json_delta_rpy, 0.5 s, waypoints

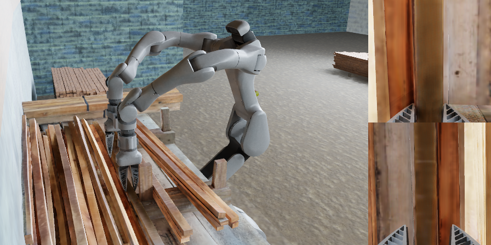R 445 -44 136, 5 7 -100, 100 -2 5, 47. L 446 219 91, 2 3 -100, -100 1 -2, 29. Base. Camera 756 1647 908, -34 -88 -34, -93 36 0

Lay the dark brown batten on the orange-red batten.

{"right": {"position": {"x": -1.0, "y": -0.6, "z": -0.2}, "rotation": {"roll": -0.4, "pitch": -0.1, "yaw": -0.1}}, "left": {"position": {"x": 1.7, "y": -2.7, "z": 17.2}, "rotation": {"roll": 0.3, "pitch": -0.4, "yaw": 0.7}, "grip": 0.00}}
